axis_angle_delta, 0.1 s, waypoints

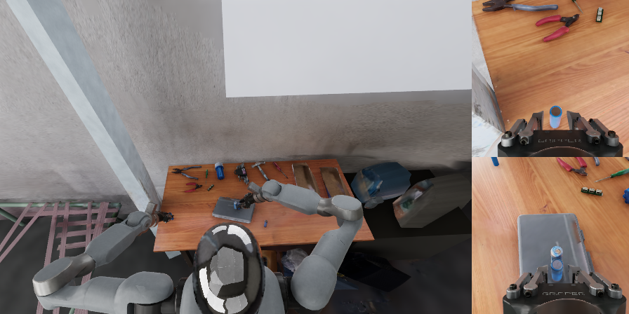R 527 -50 88, 22 54 -82, 92 -39 -1, 29. L 501 355 55, 53 -23 -82, -40 -92 0, 35. Camera -115 -11 1256, 66 -3 -75, -5 -100 -1

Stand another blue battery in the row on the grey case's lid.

right position: 0.0 0.0 0.0; rotation: 0.81 0.35 -0.48 0.4; gripper: 3.1
left position: 0.1 0.0 -0.2; rotation: -0.14 -0.98 0.16 0.3; gripper: 0.0
